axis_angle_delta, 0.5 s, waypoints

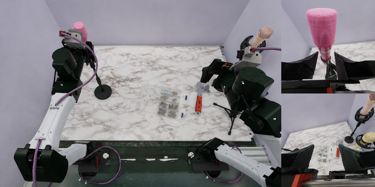R 249 -249 382, 98 -6 -19, -9 -98 -16, 87. L 412 283 362, 100 -7 6, -6 -99 -9, 57. Camera -119 46 840, 50 -1 -86, -1 -100 1

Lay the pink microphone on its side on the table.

right position: 0.0 0.0 0.0
left position: 0.4 0.1 0.2; rotation: -0.50 -0.86 0.12 0.9; gripper: 5.7
